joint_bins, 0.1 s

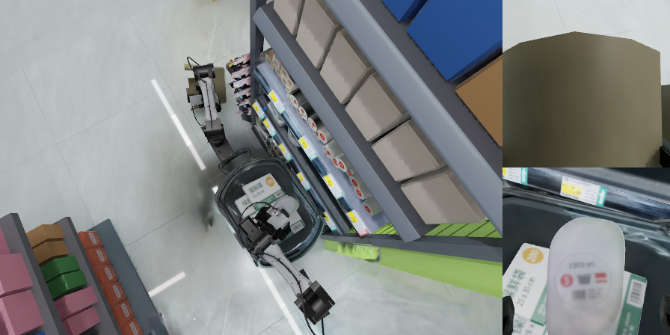R joints 101 101 71 -51 46 77, 52 -46 120, 68 25 -69, 35 -94 1, 98. L joints 70 171 53 80 -33 -83, 47 799 -217, -28 80 -52, 32 59 74, 80. Camera -72 -36 1316, 11 18 -98, 86 -51 0

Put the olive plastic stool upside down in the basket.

128 128 128 128 128 128 255 128 128 128 128 128 128 102
